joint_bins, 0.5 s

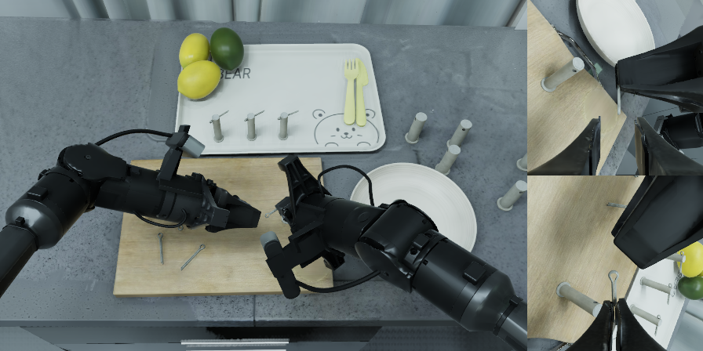R joints 46 84 -65 -5 29 -81, 301 -8 123, 53 46 -71, 56 44 70, 2. L joints -12 90 -61 -69 66 52, 286 44 126, 4 -87 -50, -56 -43 71, 19. Camera 5 11 705, 51 2 -86, 3 -100 -1

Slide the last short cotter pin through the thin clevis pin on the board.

128 128 128 128 128 128 0 124 129 129 126 124 129 49
